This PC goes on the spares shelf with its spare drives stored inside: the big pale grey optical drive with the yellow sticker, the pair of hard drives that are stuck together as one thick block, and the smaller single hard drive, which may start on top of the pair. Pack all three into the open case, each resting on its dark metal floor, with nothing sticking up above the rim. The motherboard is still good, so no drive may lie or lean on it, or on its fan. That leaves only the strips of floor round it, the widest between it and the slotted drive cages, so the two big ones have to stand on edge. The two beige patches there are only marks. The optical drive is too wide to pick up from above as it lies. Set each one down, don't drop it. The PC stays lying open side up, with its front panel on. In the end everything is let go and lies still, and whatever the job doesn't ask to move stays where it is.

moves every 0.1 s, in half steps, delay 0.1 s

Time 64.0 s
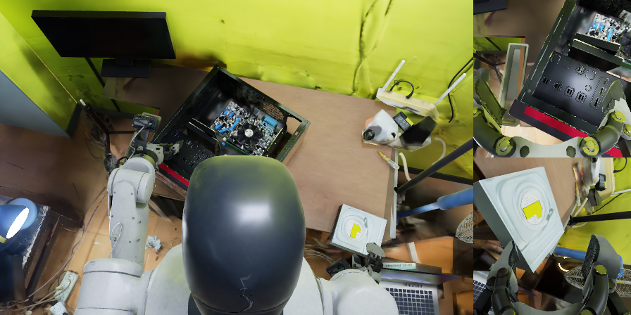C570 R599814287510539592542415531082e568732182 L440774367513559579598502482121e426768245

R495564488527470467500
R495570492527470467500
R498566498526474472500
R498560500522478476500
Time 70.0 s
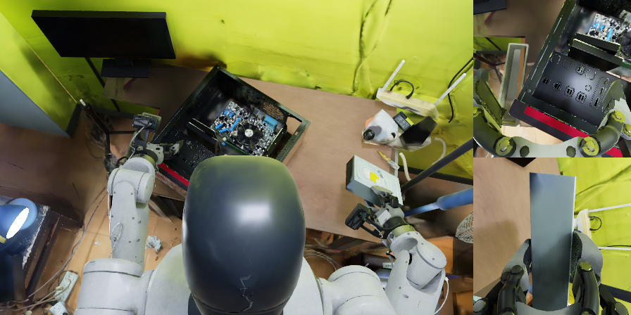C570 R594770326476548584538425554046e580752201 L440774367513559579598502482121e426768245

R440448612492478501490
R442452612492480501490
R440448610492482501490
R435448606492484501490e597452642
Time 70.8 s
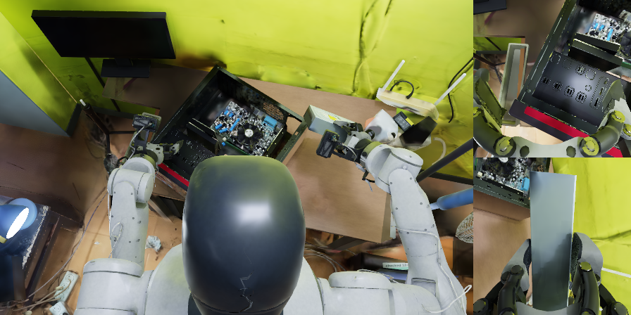C570 R563753367458562566533442575046e614744256 L440774367513559579598502482121e426768245

R381458539480504502490e466482636
R378464523478508500490
R366468506478510500490
R363472494478512502490
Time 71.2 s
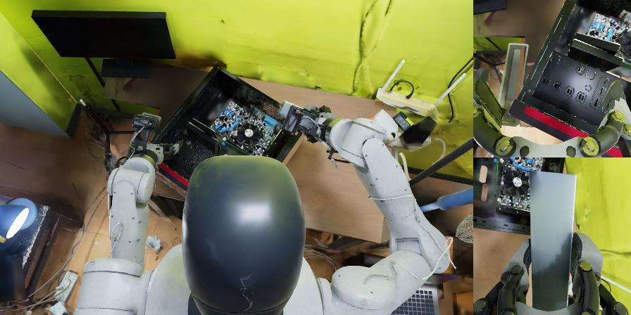C570 R543749371463573558539456581046e608740279 L440774367513559579598502482121e426768245

R360476489478512502490e435452606
R362482488476514500490e457404604
R387506492478512496490
R403528495480512498490
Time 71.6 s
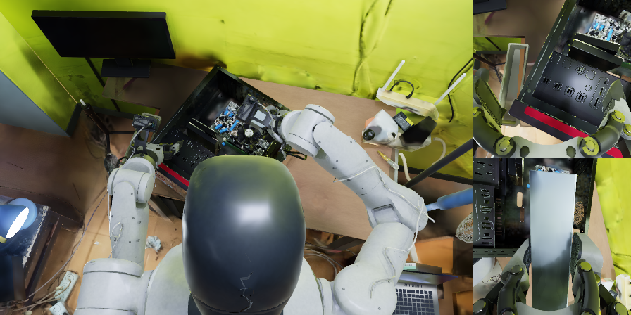C570 R515748367467583545549474583046e595733299 L440774367513559579598502482121e426768245

R429568490480508504490
R455590492484502505490
R484608495486502505490e509518487
R493612495489500507490e518514482
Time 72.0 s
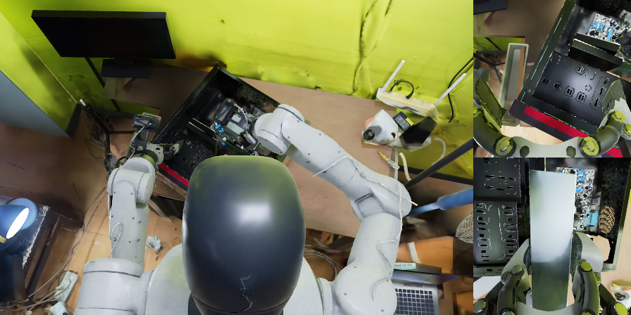C570 R502762365465587535554488583046e587733304 L440774367513559579598502482121e426768245

R508610499490500505490
R508612499490502505490
R504606496490500505490
R501600494490500505490
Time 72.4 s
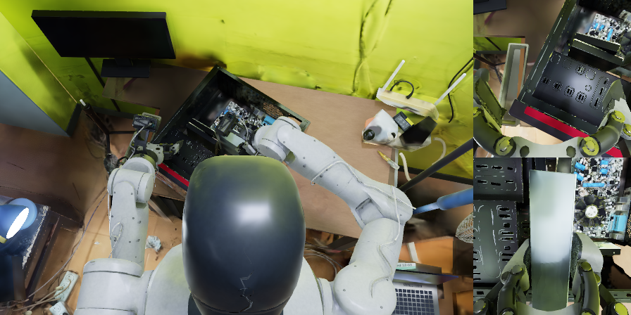C570 R501787363460587528554499584046e589739299 L440774367513559579598502482121e426768245

R502572498494500503490
R502548498
R500518502
R500506502
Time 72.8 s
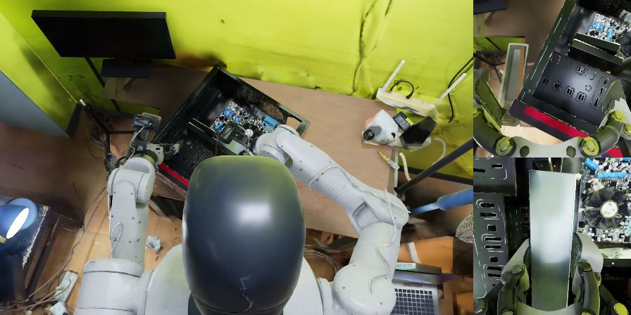C570 R501797362458587525555502584046e589742297 L440774367513559579598502482121e426768245

R500500504
R501498506
R501498506
R500498504
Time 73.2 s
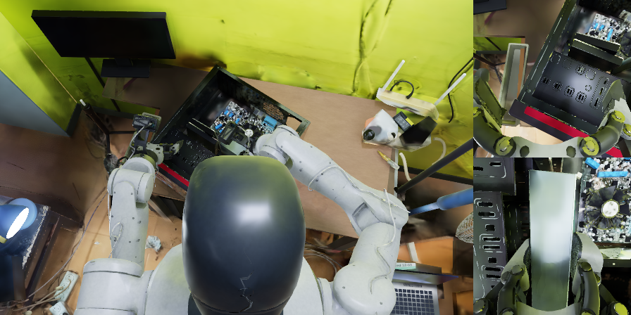C570 R501798362459587525555502584046e588742297 L440774367513559579598502482121e426768245

hold
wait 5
R498510500
R498522502
R500532498
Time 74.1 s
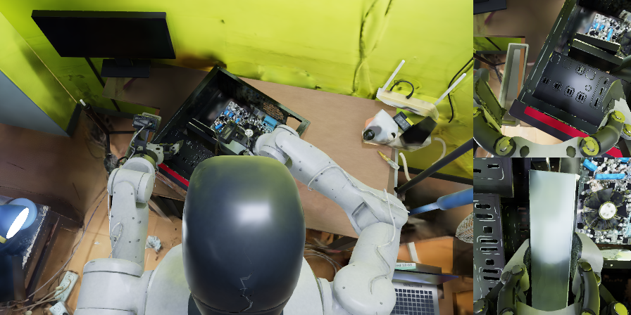C570 R501798364458587526554501584046e588743297 L440774367513559579598502482121e426768245

R499538494
R499534494
R499530494
R500522496
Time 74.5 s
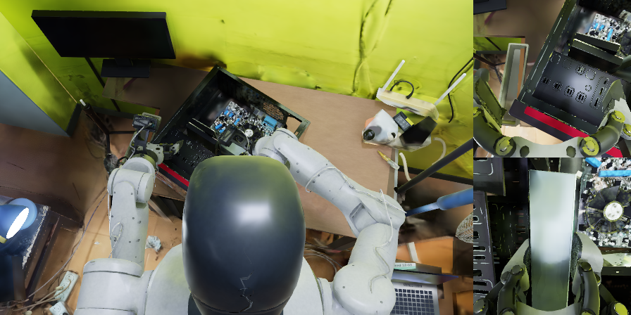C570 R501804364459587526554501584046e587744296 L440774367513559579598502482121e426768245

R500516496
R500512496
R501512494
R503510494
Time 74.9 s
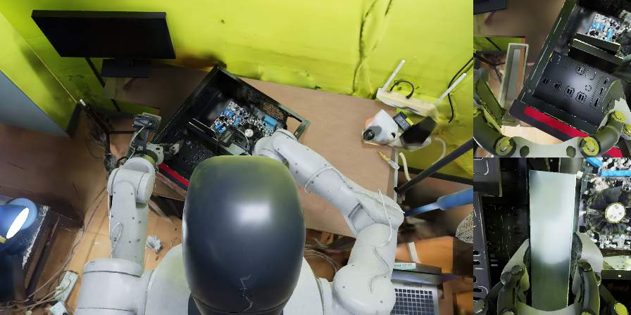C570 R500806364458587526554501584046e587745296 L440774367513559579598502482121e426768245

R503510494
R503510494
R503510494
R503510494
R503510494
R503510494
R501510494
R502504496498500500514
R502498500500500500512
R504496498500500500508
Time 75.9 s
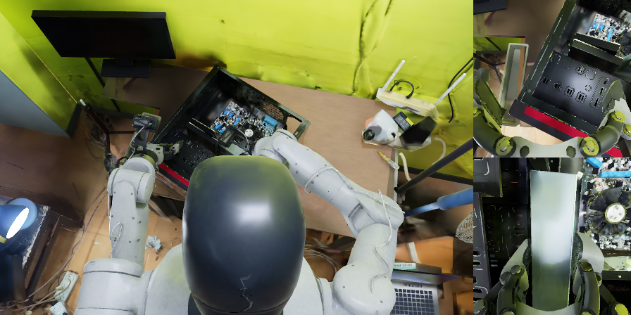C570 R500806364458587526554501584052e587745296 L440774367513559579598502482121e426768245

R504494498
R510478497
R512460495
R518420500501512490500
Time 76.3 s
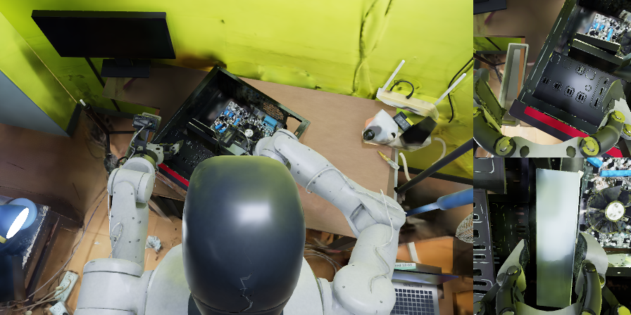C570 R501803363458587526554501584057e588744296 L440774367513559579598502482121e426768245

R524390504502522482500
R529378509510526495506
R541388512517530507506
R553436507518524520509
